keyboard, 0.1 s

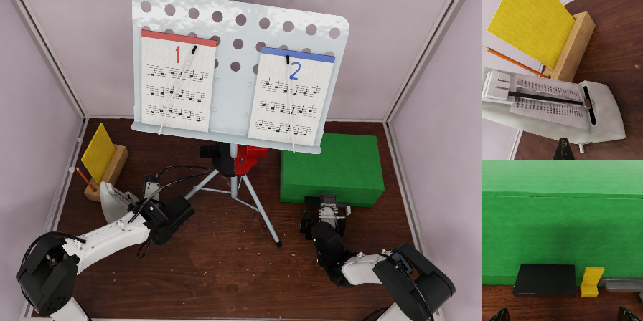R 256 1051 469, 6 39 92, 100 -3 -5, 84. L -300 967 448, -60 49 63, 74 64 20, 0. Camera 1113, 1 85 53, 100 -1 0

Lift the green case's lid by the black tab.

R> f1
